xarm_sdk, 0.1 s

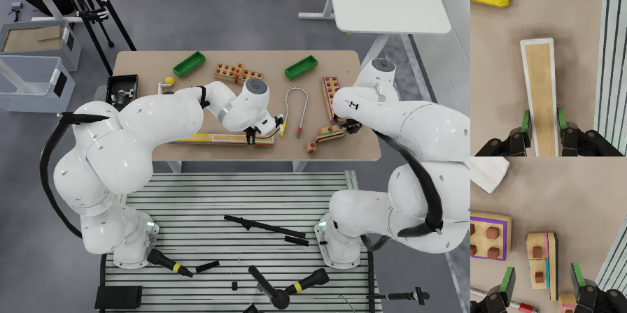R 385 -431 70, 0 0 -100, -97 -25 0, 69. L 342 -56 33, -1 2 -100, -100 3 1, 32. Camera -192 -1 1043, 41 1 -91, 0 -100 -1
right.set_servo_cartesian([385.3, -431.4, 69.9, -179.9, 0.1, -75.6])
right.set_gripper_position(711)
left.set_servo_cartesian([341.9, -55.5, 32.7, 179.3, 0.8, -91.8])
left.set_gripper_position(332)

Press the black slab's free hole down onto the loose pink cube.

right.set_servo_cartesian([384.7, -429.8, 50.4, -179.9, 0.2, -76.0])
right.set_gripper_position(708)
left.set_servo_cartesian([342.1, -55.5, 33.1, 179.4, 0.9, -91.8])
left.set_gripper_position(0)
